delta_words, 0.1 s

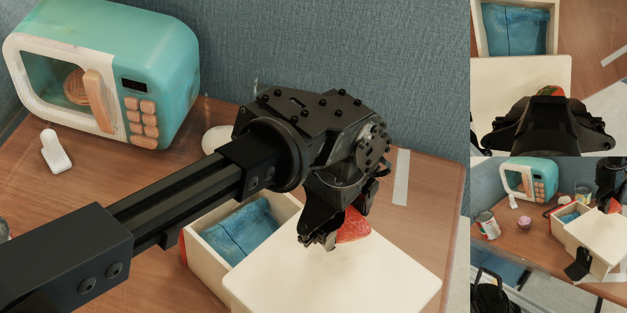R 96 448 295, 13 98 13, 71 -18 68, 37. Camera 596, 0 77 64, 100 0 0

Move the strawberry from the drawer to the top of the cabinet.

R right 3 down 10 near 2 tipnear 1 tipleft 1 close 7
